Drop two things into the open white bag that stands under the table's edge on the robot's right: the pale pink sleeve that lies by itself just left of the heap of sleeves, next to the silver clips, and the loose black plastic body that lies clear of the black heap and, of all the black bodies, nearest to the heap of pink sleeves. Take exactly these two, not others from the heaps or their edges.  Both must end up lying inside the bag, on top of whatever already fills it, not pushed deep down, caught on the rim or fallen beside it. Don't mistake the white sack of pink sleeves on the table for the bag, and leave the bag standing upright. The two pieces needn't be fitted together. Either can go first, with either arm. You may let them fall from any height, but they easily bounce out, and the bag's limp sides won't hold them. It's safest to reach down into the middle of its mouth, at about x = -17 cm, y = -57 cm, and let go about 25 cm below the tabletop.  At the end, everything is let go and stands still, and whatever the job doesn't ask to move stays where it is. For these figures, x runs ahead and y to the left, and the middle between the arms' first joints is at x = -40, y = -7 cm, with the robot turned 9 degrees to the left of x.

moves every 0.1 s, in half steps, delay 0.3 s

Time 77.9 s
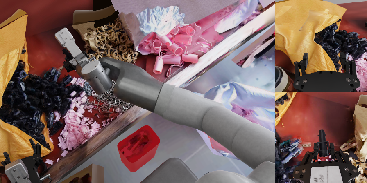C570 R447758376453570554574497567026e553711314 L418735294451527583587503550070e493727173

R588450477496462475490
R582458485497464476490
R581470487497466476490e584382592
R587474498501466474490
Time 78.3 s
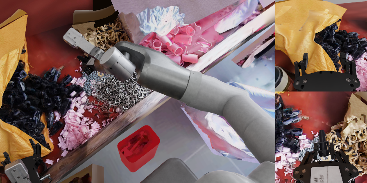C570 R465748369455581538551489585026e569706324 L418735294451527583587503550070e493727173

R580480501502468477490
R574484499501470478490
R568490497500474480490e534406524
R563490498498476482490
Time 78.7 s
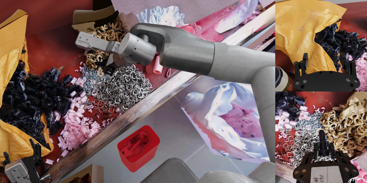C570 R479744364461589524529487595026e582689336 L418735294451527583587503550070e493727173

R560492499498474482490
R560494499497474483490
R567498496497474483490
R572500495497472480490e518428498
